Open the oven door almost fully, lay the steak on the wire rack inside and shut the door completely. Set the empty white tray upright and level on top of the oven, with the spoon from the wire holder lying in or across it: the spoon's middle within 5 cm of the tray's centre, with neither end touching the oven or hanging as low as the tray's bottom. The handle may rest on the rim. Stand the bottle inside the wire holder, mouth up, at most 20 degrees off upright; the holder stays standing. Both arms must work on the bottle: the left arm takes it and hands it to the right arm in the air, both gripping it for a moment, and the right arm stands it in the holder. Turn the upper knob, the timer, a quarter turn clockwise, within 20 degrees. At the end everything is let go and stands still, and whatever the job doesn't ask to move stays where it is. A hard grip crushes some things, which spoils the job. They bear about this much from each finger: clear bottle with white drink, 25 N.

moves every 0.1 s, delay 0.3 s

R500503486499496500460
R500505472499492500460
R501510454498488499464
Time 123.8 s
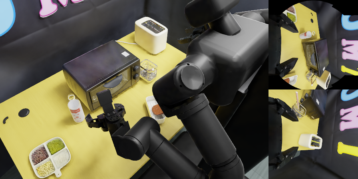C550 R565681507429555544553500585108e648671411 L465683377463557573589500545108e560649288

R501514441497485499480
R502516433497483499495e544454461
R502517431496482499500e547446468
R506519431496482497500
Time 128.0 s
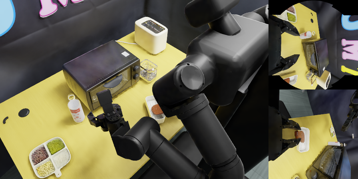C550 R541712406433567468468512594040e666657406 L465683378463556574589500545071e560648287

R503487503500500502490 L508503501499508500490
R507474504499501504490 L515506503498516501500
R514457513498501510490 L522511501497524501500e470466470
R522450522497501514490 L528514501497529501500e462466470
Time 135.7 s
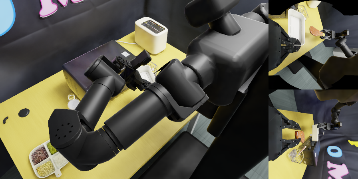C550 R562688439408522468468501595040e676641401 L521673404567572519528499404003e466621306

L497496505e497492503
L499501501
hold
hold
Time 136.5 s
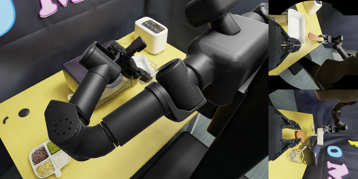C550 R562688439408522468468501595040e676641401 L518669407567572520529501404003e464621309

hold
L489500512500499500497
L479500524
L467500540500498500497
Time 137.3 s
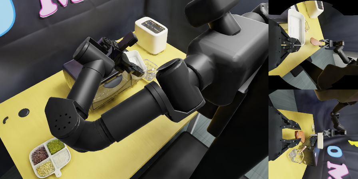C550 R562688439408522468468501595040e676641401 L503669424565572523532501405003e461628324

L455500555500497500497e495494553
L464506542
L475513530
L489517515
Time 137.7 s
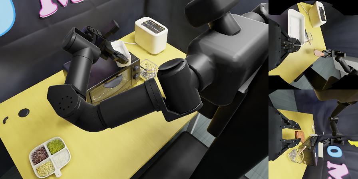C550 R562688439408522468468501595040e676641401 L487670443565572524534501406003e460631340

L497516506
L501509501
L502505499
hold
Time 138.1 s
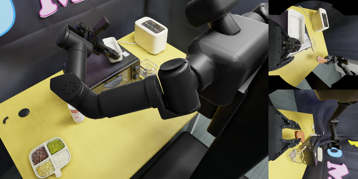C550 R562688439408522468468501595040e676641401 L480675451564572525535501406003e460632351

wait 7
L500500501500499500540
L500500501500499500540
L500500500500500500536
L499500499500500500517
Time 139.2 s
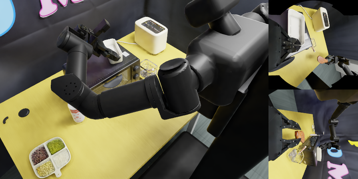C550 R562688439408522468468501595040e676641401 L481676451565572525535501406009e460632351

L491490496500500500506
L482481493
L476475485500489495500
L476475478500478490500e494486453
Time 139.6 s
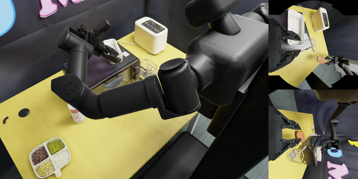C550 R562688439408522468468501595040e676641401 L480674449565572524534501406045e460631347

L486489473499471487500e499489437
L498500473499469485500
L505507471498468483500
L504508471498468483500
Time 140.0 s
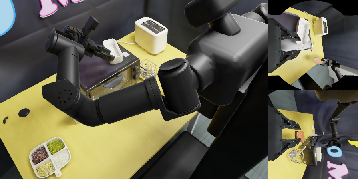C550 R562688439408522468468501595040e676641401 L472666444564563543558496419045e460627335

L504508471498468483500
L504509470497468483500
L504509470497468483500
L505510470497468483500
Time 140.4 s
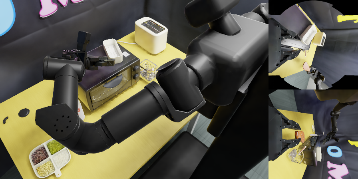C550 R562688439408522468468501595040e676641401 L473667433548546574588474460045e466617307

L506513469497468482500
L508513469497469481500
L508512470498469481500
L508511471499468481500e514487488
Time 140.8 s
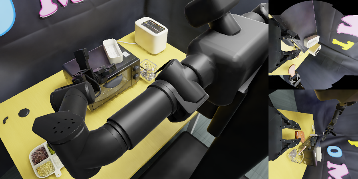C550 R562688439408522468468501595040e676641401 L473668424522539589589454498045e473602294

L509514476503469480500e506510492
L509514483508470479500
L512521490513473479500
L514526494516476480500
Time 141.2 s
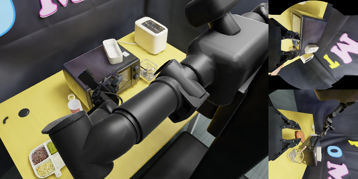C550 R562688439408522468468501595040e676641401 L473671413485534593562431536045e476601291

L514532498519478480500
L513533501521479481500
L514532503521479482500
L513530504521479483500e532579534
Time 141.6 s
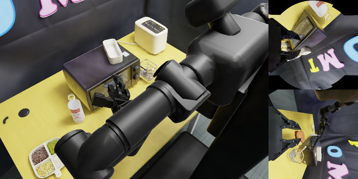C550 R562688439408522468468501595040e676641401 L476679412460517590528409529045e478627296

L506524515519481487500e534563533
L499517526516485491500
L488507526510491496500
L483503522504496499500
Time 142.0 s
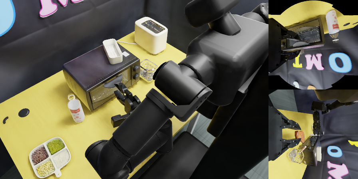C550 R562688439408522468468501595040e676641401 L480689415440505580504400509045e485653306

L483500517
L487498515
L493499508e492499509
L498499504e494499506
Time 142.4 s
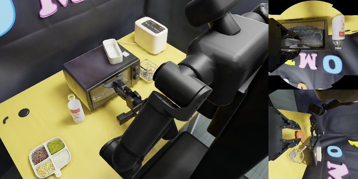C550 R562688439408522468468501595040e676641401 L474692424434500575500400500045e491663313

L501498502
hold
hold
hold
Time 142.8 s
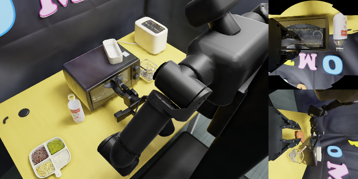C550 R562688439408522468468501595040e676641401 L473692425433500575500400500045e490663315

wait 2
L500500500500500500460
L499500500500500500460
L500500500500500500464
L500502499499500499475
L500502499499500499475
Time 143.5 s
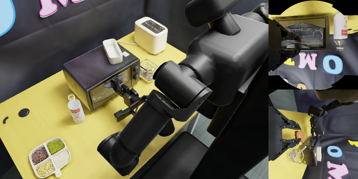C550 R562688439408522468468501595040e676641401 L473691426434499575501400499025e490663316

L500502500500500500475
L504503495503500503490
L508504490506500506490
L511505486508499507490
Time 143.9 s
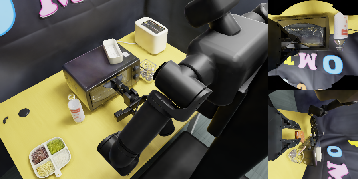C550 R562688439408522468468501595040e676641401 L473691425434498575501400499025e491663315

L512506485508499507490
L512507486508500507490e508505501
L512508486508500508490e505505504
L510507489507500507490
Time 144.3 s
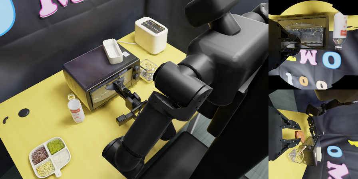C550 R562688439408522468468501595040e676641401 L476692422434485574510401489025e495665313

L508507490506500506490
L505505494503500503490
L503504497e498501504
L502502498e496500504
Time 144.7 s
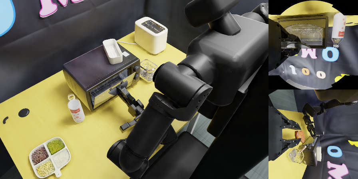C550 R562688439408522468468501595040e676641401 L480694417437470571519404478025e498667314

L501502499
hold
hold
hold
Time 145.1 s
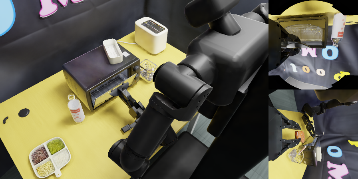C550 R562688439408522468468501595040e676641401 L481694417437469571520405477024e498667314

hold
L501501500499500500522
L500501500499500500522
L500501500500500500519
L500498500501500501507e490498509
L497496487497500497500e480487497
L494492477493501493500
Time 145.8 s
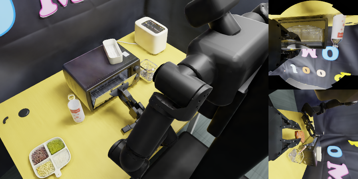C550 R562688439408522468468501595040e676641401 L481695416437471572520404478043e497666314

L488494475485500486500
L486493482480500482500
L485487486480500481500
L484486487480500481500
